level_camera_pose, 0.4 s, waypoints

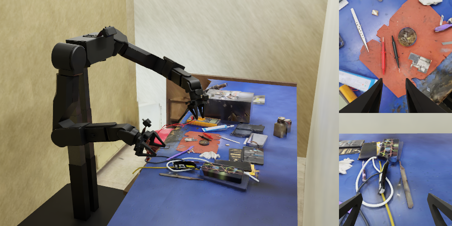R -47 704 1468, 87 35 -34, -36 -2 -93, 99. L 157 690 1832, 21 91 -37, -87 0 -49, 35. Camera 799, 0 34 94, 100 0 0
R488676617587535466464498407099 L539673708521591463413500451035

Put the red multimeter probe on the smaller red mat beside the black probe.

done
